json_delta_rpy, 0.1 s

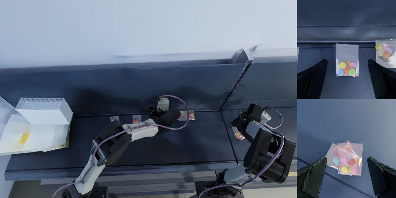R 273 -514 37, 32 -51 -80, -87 -50 -2, 81. L 387 -69 37, 82 0 -58, -1 -100 -1, 80. Camera -89 15 914, 57 -2 -82, -5 -100 -1

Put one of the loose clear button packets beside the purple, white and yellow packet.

{"left": {"grip": 0.93}}
